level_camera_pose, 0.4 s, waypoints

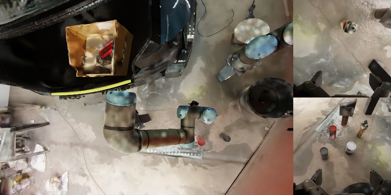R 597 946 -84, -57 81 -17, -42 -10 90, 87. L 39 1009 -6, -35 93 8, -55 -13 -82, 87. Camera 1444, -27 96 9, 96 27 0
R649736229443581483458490590087 L510752249465593508445487418087

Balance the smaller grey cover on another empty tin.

R649736229444581483458490590088 L483704264470595489457476413088
